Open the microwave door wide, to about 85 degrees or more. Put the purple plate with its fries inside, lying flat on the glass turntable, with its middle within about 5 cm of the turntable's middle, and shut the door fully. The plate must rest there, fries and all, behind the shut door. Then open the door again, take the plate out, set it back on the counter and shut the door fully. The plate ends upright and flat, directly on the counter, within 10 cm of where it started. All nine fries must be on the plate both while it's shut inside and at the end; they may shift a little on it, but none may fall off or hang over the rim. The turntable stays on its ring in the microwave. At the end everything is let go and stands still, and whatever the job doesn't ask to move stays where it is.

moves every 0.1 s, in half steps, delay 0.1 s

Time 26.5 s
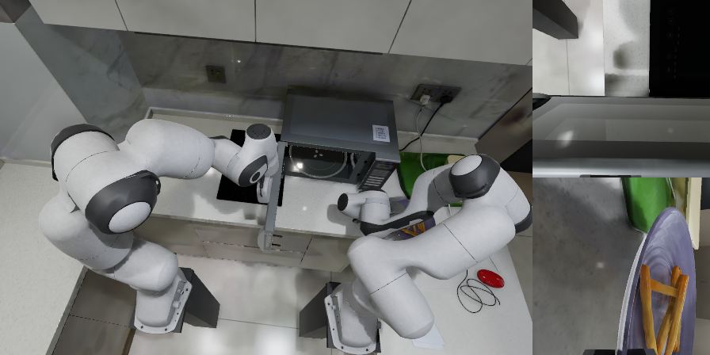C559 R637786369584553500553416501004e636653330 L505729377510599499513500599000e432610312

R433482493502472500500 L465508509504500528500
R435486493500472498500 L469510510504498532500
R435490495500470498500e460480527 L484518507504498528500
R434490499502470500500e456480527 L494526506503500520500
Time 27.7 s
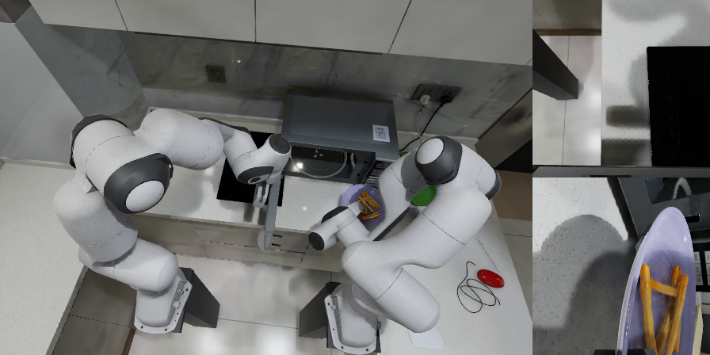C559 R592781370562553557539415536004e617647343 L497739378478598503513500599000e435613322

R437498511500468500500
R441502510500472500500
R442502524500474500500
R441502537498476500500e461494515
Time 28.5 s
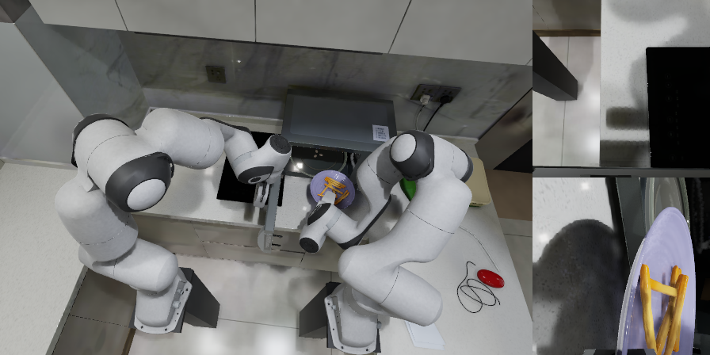C559 R567780384536552577522415547004e603646350 L497739379478597503513500599000e435613323

R477504562498490500500
R479504564498492500500e476498506
R485504563498494500500e475498508
R485502567500494500500
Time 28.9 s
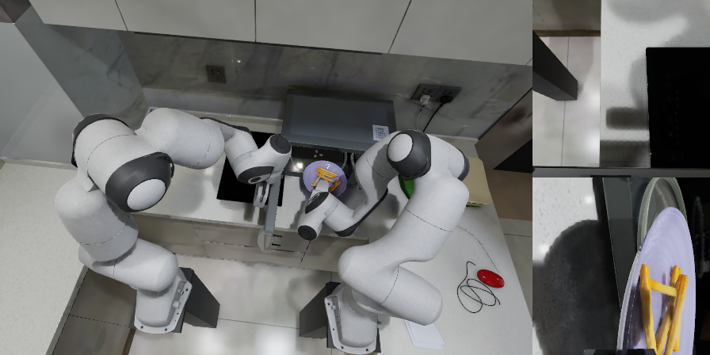C559 R562781397531553579519415549004e602647351 L497739379478597503513500599000e435613323

R491502567498494500500
R495506565
R497506564498496500500e489508509
R496502560e483506509
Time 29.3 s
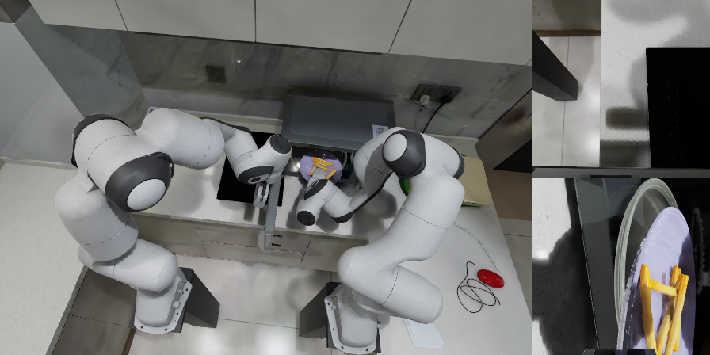C559 R560781411528553580517415550004e600648352 L497739379478597503513500599000e435613323

R496502554
R500502552500498502500
R503506546
R501506544
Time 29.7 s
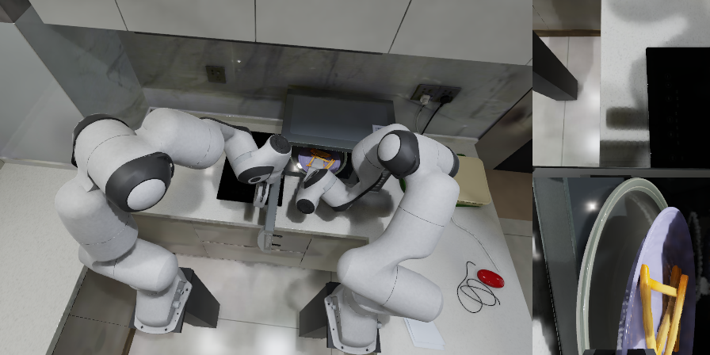C559 R560780422527553581517415550004e598650354 L497739379478597503513500599000e435613323

R499502540e482506507
R499502536e481504507
R500504532498498500500
R500504528
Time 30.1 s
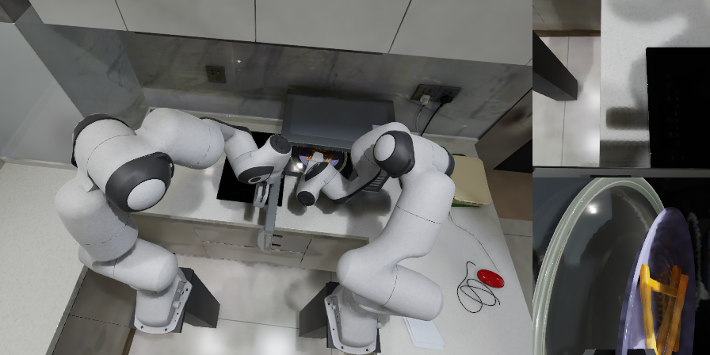C559 R560781431526553581516415550004e597653356 L497739379478597503513500599000e435613323

R506508524496500500500
R505508520494500500500
R503504512
R503506508
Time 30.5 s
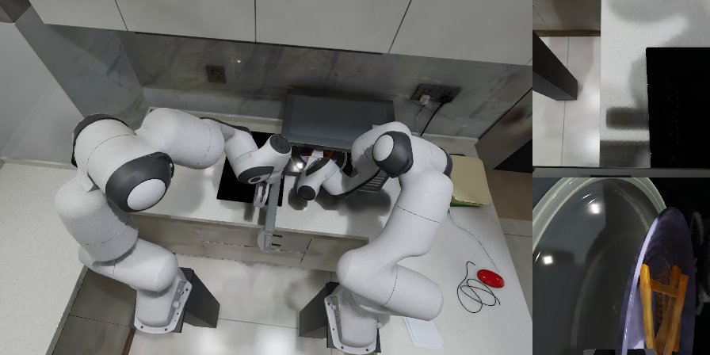C559 R561782436526554580516416552004e597655357 L497739379478597503513500599000e435613323

R500510506496500502500e488502505
R500512506e486504505
R501510508496500502500
R498512502
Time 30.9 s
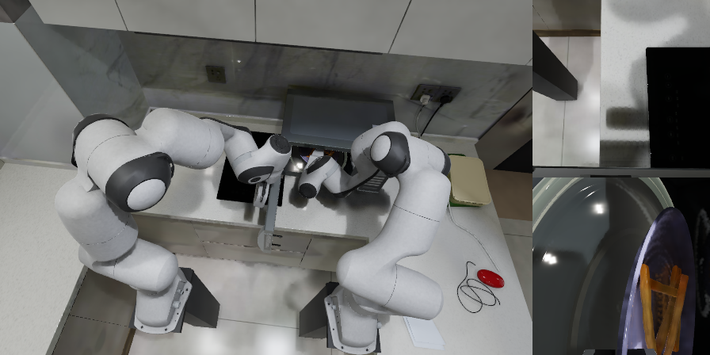C559 R562784437525556579517417554004e597656357 L497739379478597503513500599000e435613323

R500514500
R500506502
hold
hold
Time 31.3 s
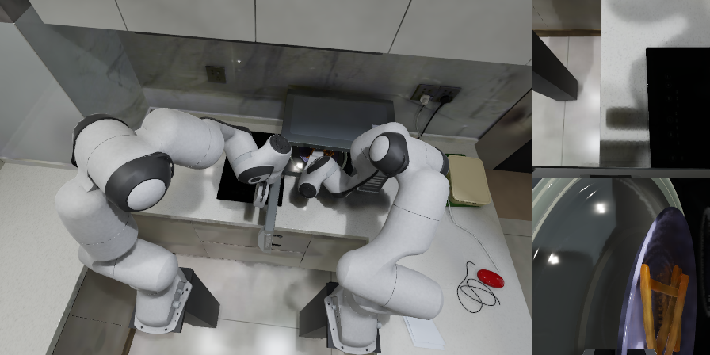C559 R562786437525557578517418554004e596658358 L497739379478597503513500599000e435613323

hold
hold
hold
hold
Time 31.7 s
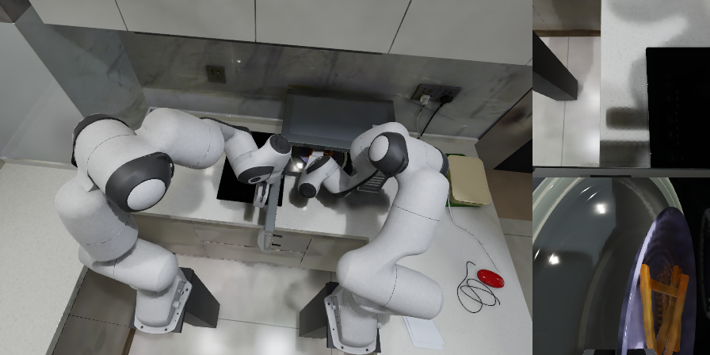C559 R562786438525557578517418554004e596657358 L497739379478597503513500599000e435613323

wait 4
R500498500
R500496502
R500496502498500500514
R500496502498500500510
R497488492498500500510
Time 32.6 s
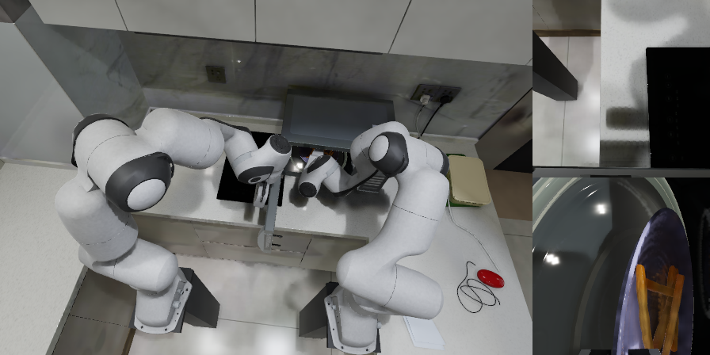C559 R562785438525557578518418555013e596656357 L497739379478597503513500599000e435613323

R495482480
R487476461500500500505
R484476451
R484480441500500498505
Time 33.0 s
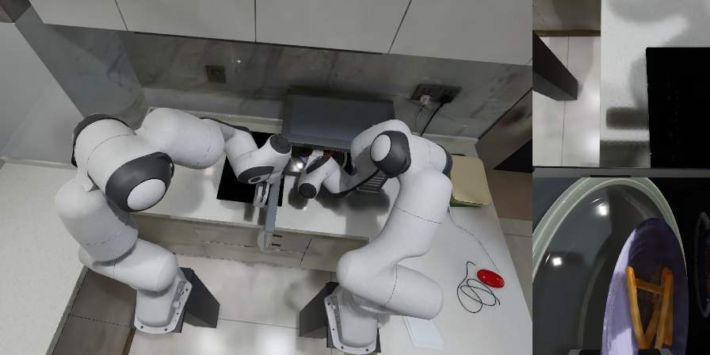C559 R560781433524558578518419555019e595652355 L497739379478597503513500599000e435613323

R483480439e478462480
R493478436500504500505e480458477
R499476436500508502500
R511476435500514502506
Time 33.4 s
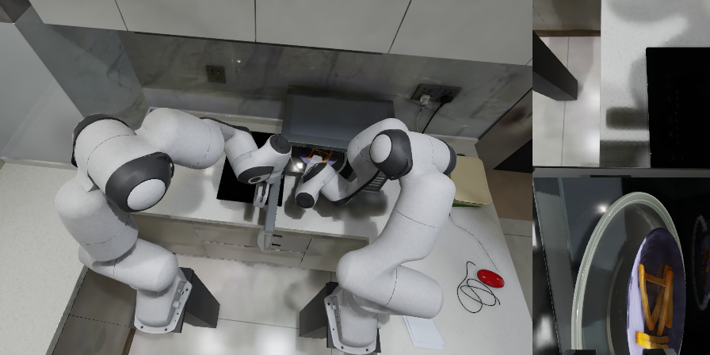C559 R557777420526558577519419555023e591644351 L497739379478597503513500599000e435613323

R515476437498518502505
R521476438498520502506
R524476440498522504500
R536480445498520504505
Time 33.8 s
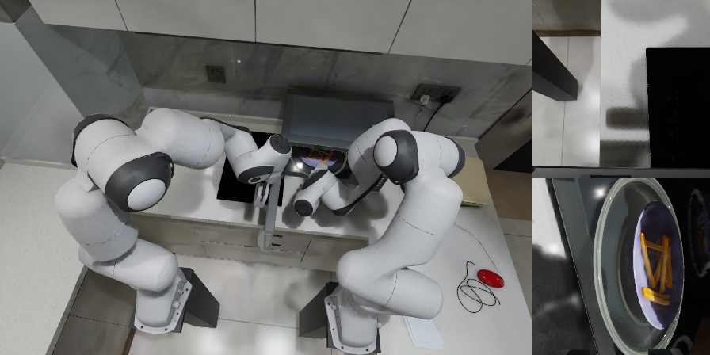C559 R561772407535560572528420553029e590636345 L497739379478597503513500599000e435613323

R542482451498518506500
R553484460499516508500
R555486464498514506500
R558488470498514506500
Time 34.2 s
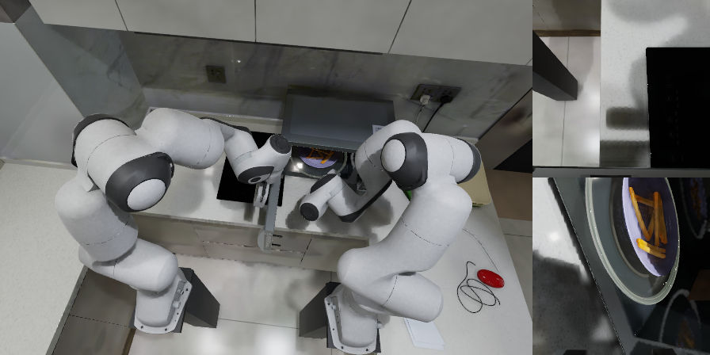C559 R571768397541562567539422549031e591629338 L497739379478597503513500599000e435613323

R558490472499512508500
R560492475499510508505 L516500497
R562492477500510506505 L529500492
R562494475500510506500 L539500489
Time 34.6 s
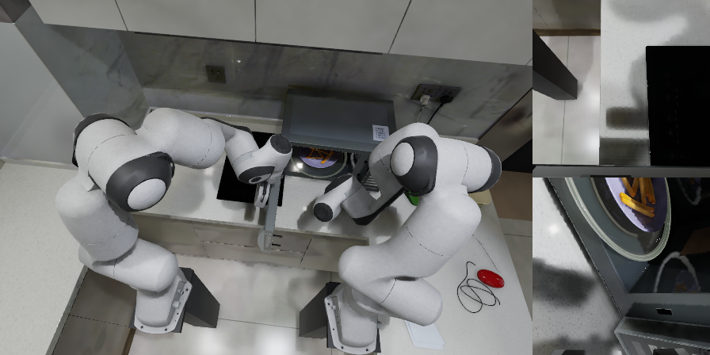C559 R584766392545565562547424545034e594624331 L499740378478598503513500599000e436614324

R560494477501510508500 L537498489
R562492477501508508500 L541498491
R562492477500508506500 L549500488
R558494476500508506505 L561500487
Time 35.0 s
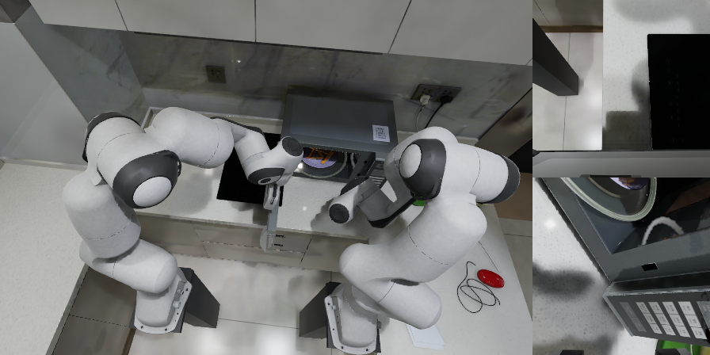C559 R598764387546567558555427540035e597621325 L507739376478597503513500599000e439615327

R556494476500508504505 L561500489
R555494478500506504505 L562500495
R553494480500506504500 L564500499
R547496482500504504500 L568500503
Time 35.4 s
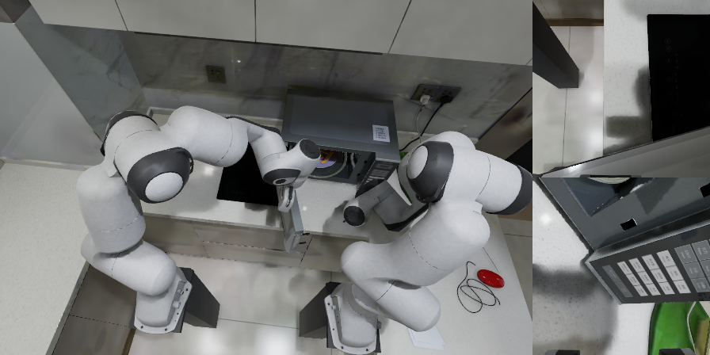C559 R610763382548568555560428536039e599619320 L520739375478598503513500599000e444619331

R543498485500504504500 L569500505
R537498485500504504500 L567500511
R537496487500504504500 L565500515
R533496489500502502505 L566500519500500498500
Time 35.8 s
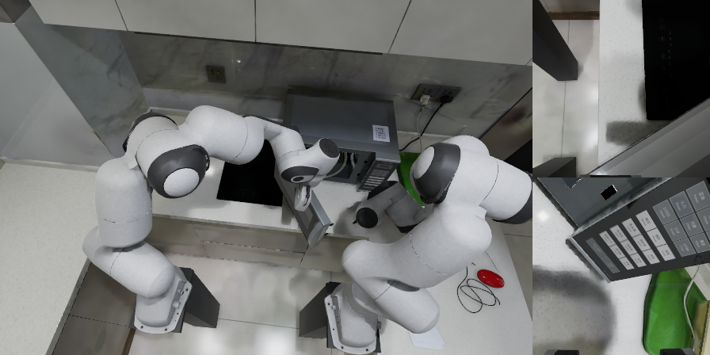C559 R619762378549569554563430533040e601619317 L534739376478597503513500599000e451626337

R529498492500500502505 L564500521500500496500
R525500492500502502500 L562500527498500494500
R524500494 L561500532497500492500
R520500495 L559500534497502490500
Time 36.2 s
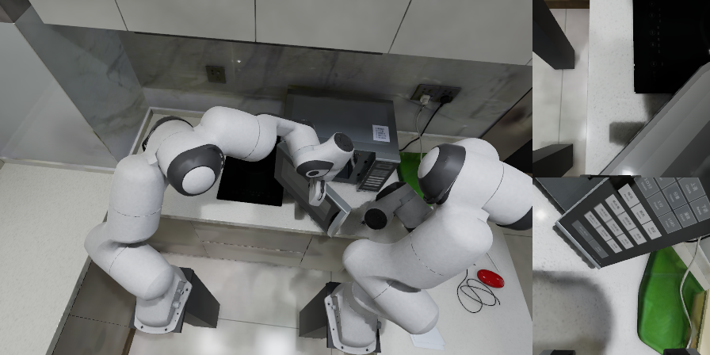C559 R626761376549569553564430531043e602618315 L547740382482598503512500599000e457633341

R518500495500500502500 L557500534497502488500
R518500495 L553498538497500486500
R518498497500500502500 L553498542497500486500
R508500497 L547500541497500486500
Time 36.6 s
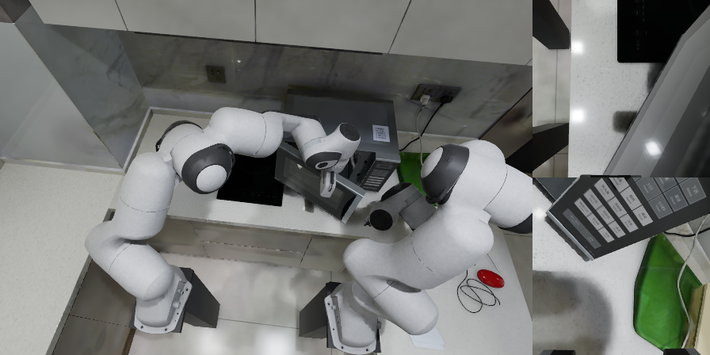C559 R629761375549570552565431531043e603618315 L558740390490600501513500599000e462640346

L543500539499500486500
L537498537499502486500
L533498538497502486500
L529498536497500486500
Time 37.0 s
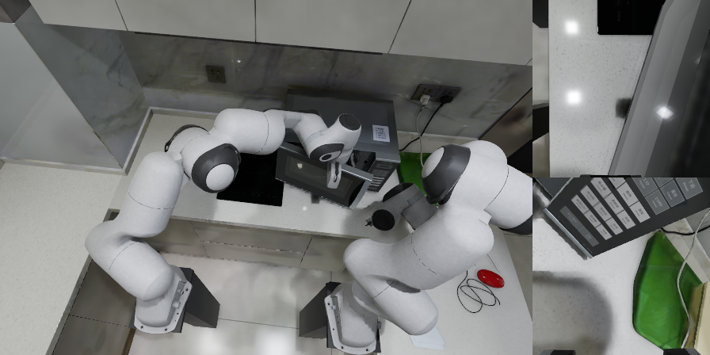C559 R630761375549570552566431531043e604618314 L566740399500600501513499599000e464647350

L525498534497500486500
L520498529497502488500
L520498527497502490500
L518498525497500490500
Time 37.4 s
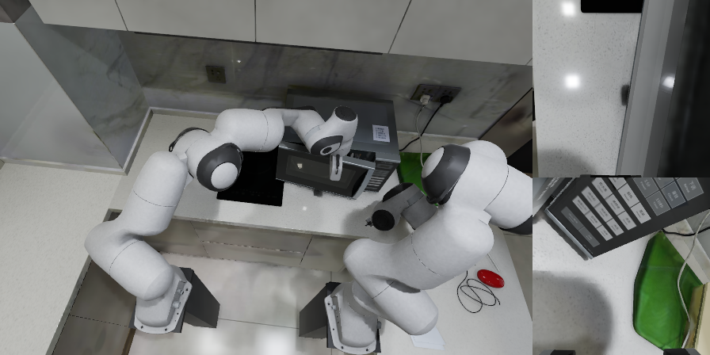C559 R630761375549570552566431531043e604618314 L570740406509600499513500599000e465652353

L515498519497500490500
L509498509
L507496508
L509496509500502496500
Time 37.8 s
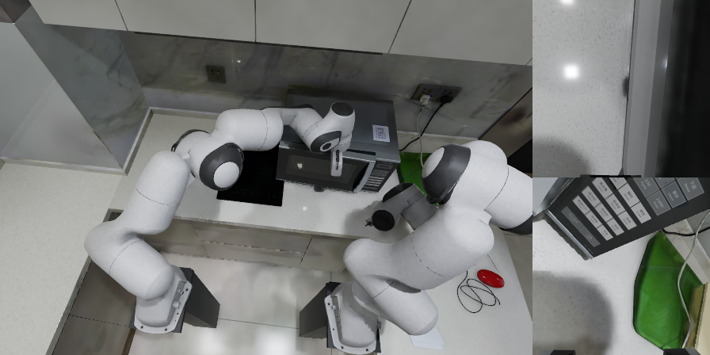C559 R630761375549570552566431531043e604618314 L572740410513599498512500599000e466655354

L509496509
L507498508500502494500
L507498508
L507498510
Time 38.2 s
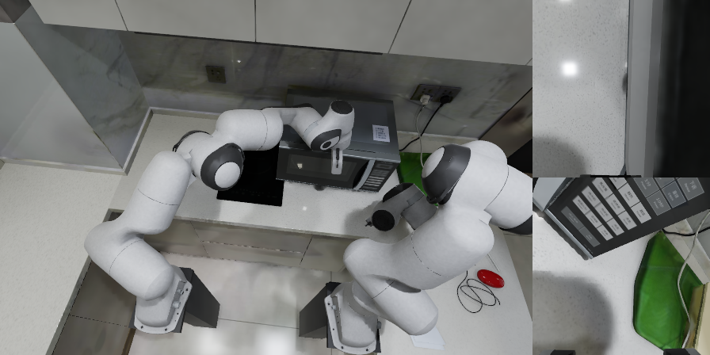C559 R630761375549570552566431531043e604618314 L573740412515599499513500599000e466657355

L507498512498500496500
L507498512
L507498512
L507498512
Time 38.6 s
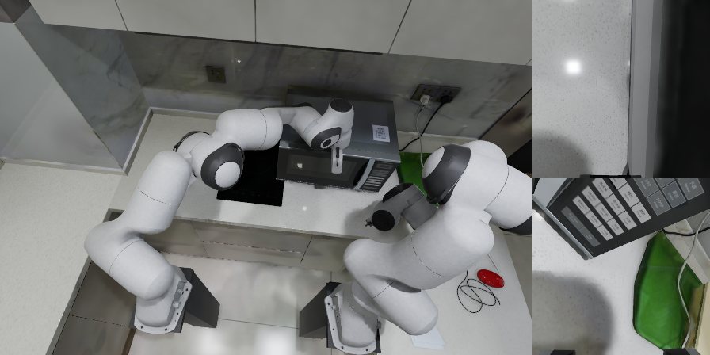C559 R630761375549570552566431531043e604618314 L573740412516599496512502599000e466657355

L507498512
L507498512
L507498512
L507498512
L507498512
R500500506502504504500 L506486500
R501500512505508510500 L503472488
R500500500500500500500 L500500500500500500500
R500500500500500500500 L500500500
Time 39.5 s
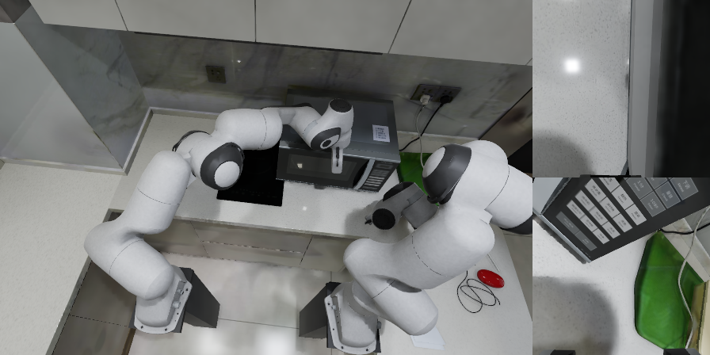C559 R630761376548570553568432528043e604619315 L573739412516599497512501599000e466657355

L502512504
L506498498
L502496498
hold
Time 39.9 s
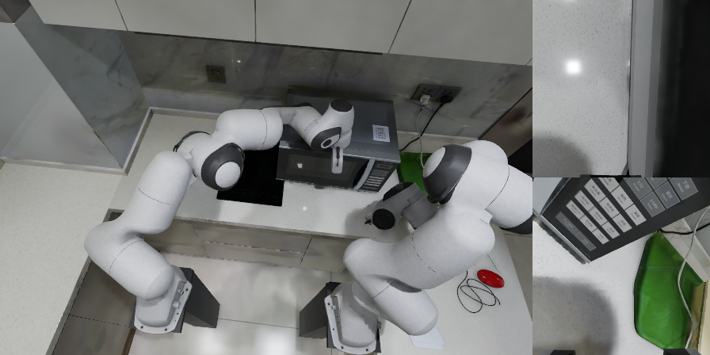C559 R630761376548570553568432527043e604619315 L573740412515599496512502599000e466657355

L502496498
L502496498
hold
hold
hold
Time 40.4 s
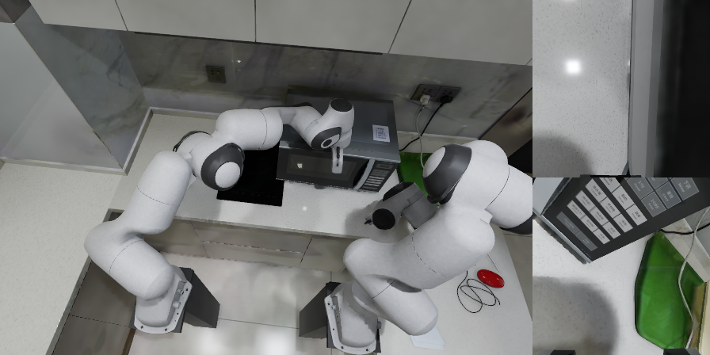C559 R630761376548570553569433527043e604619315 L573739412516599497512502599000e466657355

hold
R500500506502504504500 L499486488
R499500512505508510500 L496472476
R496500524509512519500 L501452488502500498500
R494500533514516525500 L505444508
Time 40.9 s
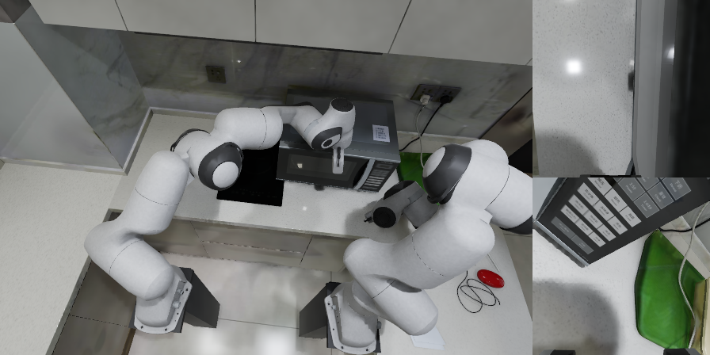C559 R630761378547571552573436522043e605619315 L573735410516599497513501599000e465654354

R491500537516516527500 L508462523502500498500
R487500535518514527500 L508478521
R481500538518512529500e540514493 L511492517
R481498538518512529500e549516488 L509494515500502498500
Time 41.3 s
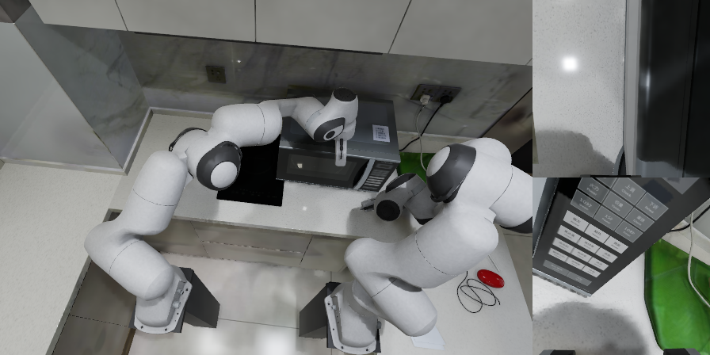C559 R627760385539573556586450506043e608621315 L575727413517598498513499599000e465652353

R481498538516512529505 L505496510
R473498538516512529505
R459496537516508529500
R462498527514506525500e585540460
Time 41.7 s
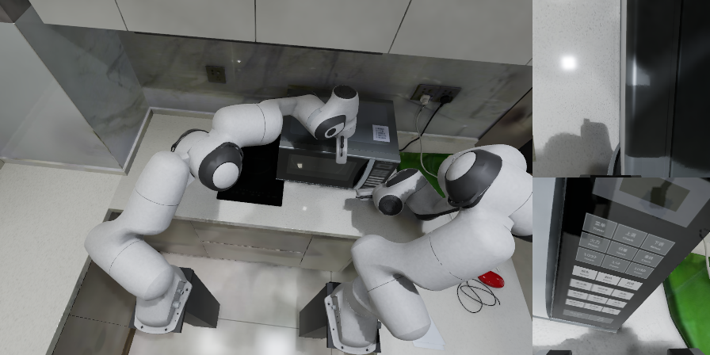C559 R622759393528574562595469493047e618625313 L575727415518598499514499599000e466654353

R459500521512504521500
R456496523511502517500
R458494523509502515500e547534482
R463494521509502515500e554542476
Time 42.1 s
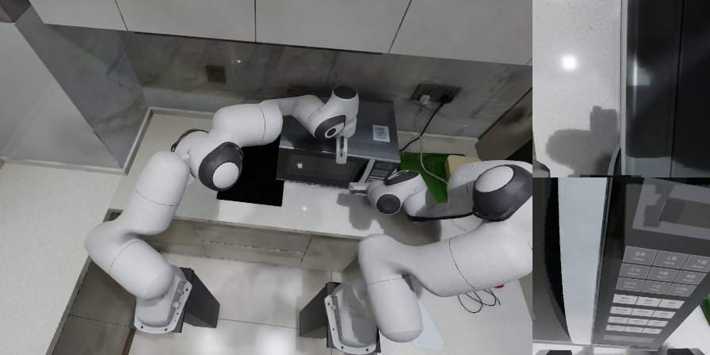C559 R614759397520573566598484489047e630631308 L575727415518598498514499599000e466654354

R478500522507502516500
R484500529507500516500
R491504535507498512500e551558488
R498512528505500508500e555568484
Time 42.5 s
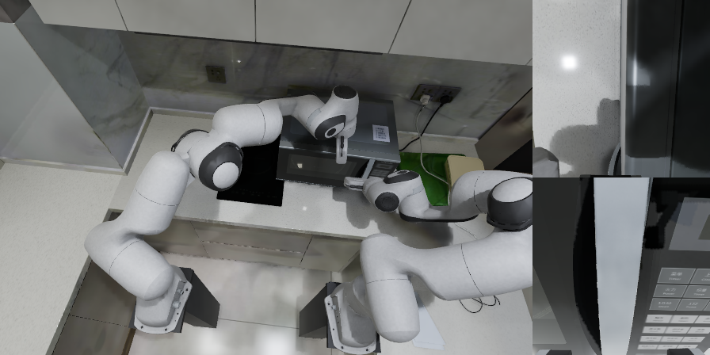C559 R608759403511571570599497487047e641640305 L575727415518598498514499599000e466654354

R505520518
R505516518502500502500
R499504516e521534492
R497504516502500502496e529544484
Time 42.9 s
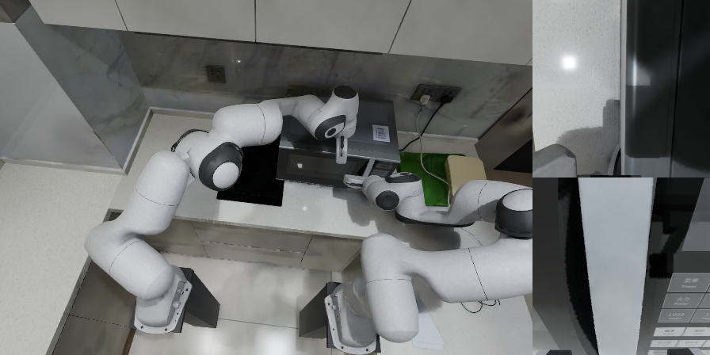C559 R609762407509570571599500487047e648650303 L575727415518598498514499599000e466654354

R505510508
R505506508
R501502514500500498496e517534489
R499502516500500500495e523544486
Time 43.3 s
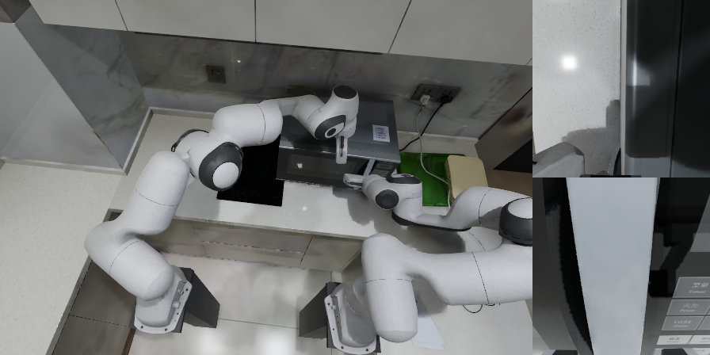C559 R609763408509570571599500487040e652657301 L575727415518598498514499599000e466654354

R503506512
R504504504502500500496
R500498506502500498495
R498498506500502500495e509520491
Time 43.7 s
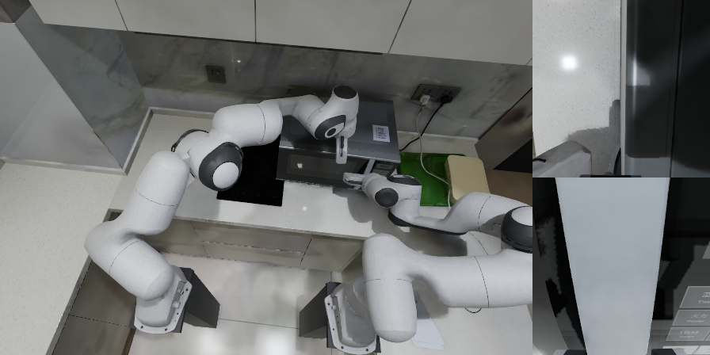C559 R609764410509570571599500488028e655663299 L575727415518598498514499599000e466654354

Re513526485
R502502500500500500495
R502502498
R498498502502500500495
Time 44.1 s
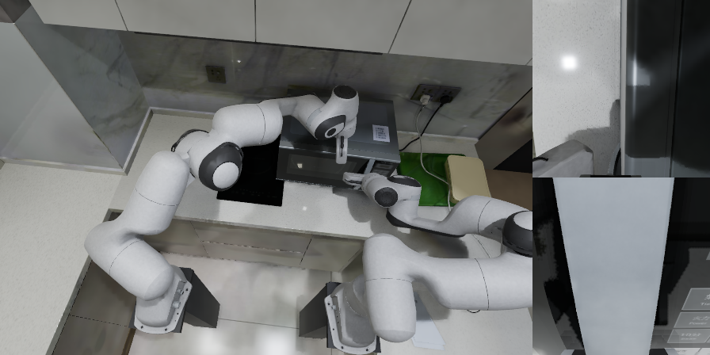C559 R610764410509570571599500487024e656666297 L575727415518598498514499599000e466654354

R498500504500502500495e509522489
R500500502500500500495e509524487
R500500502500500500495
R500500502500500502495
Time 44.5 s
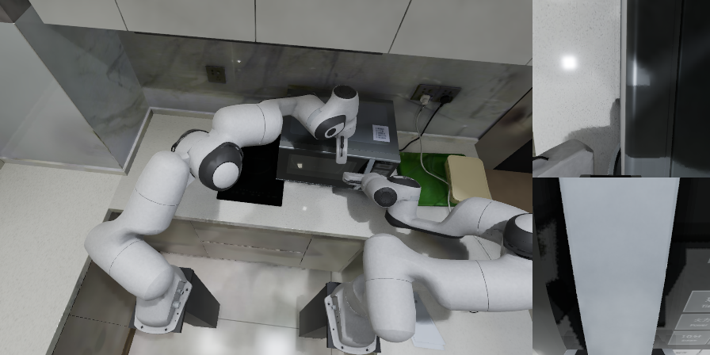C559 R609764410509570571599500487021e657667296 L575727415518598498514499599000e466654354

R500500502500500500508
hold
R495500482500504500500
R489500461500508500500
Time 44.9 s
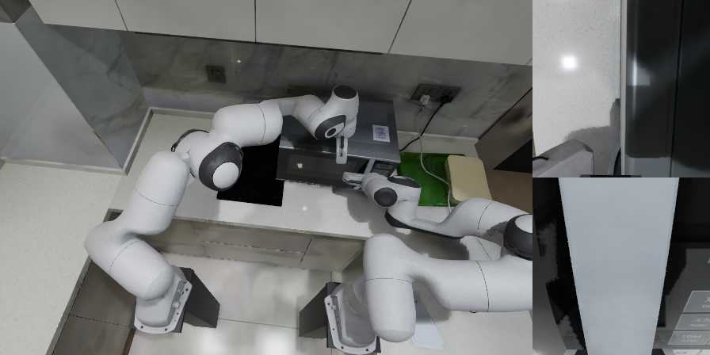C559 R609764410509570571599500487021e657667296 L575727415518598498514499599000e466654354

R479500437500512500500
R475500428500512500500e507510439
R471500428500512500500e506512441
R469500432500512500500
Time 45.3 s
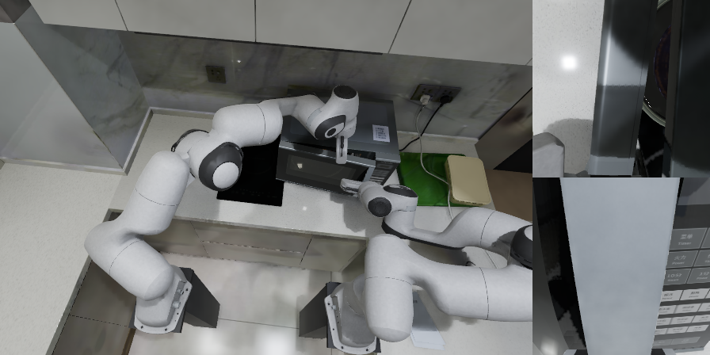C559 R606764399516570570598500478022e657666288 L575727415518598498514499599000e466654354

R463500435500512500500
R461500437500512500500
R457500435500510500500
R467500454
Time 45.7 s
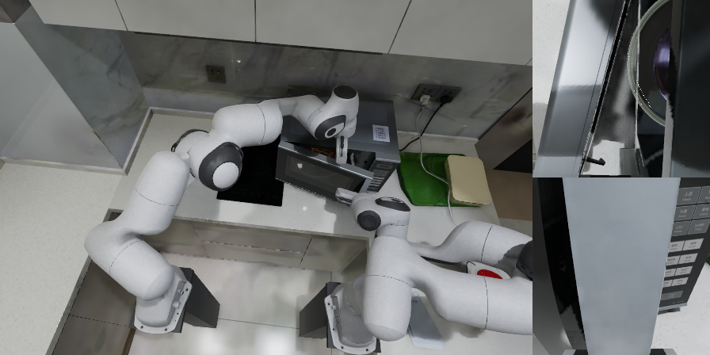C559 R600764386523570568595500468022e658667280 L575727415518598498514499599000e466654354

R481500481500500500514
R492500501500498500505e506518494
R494500496500500498514e503516492
R495498488500500498508
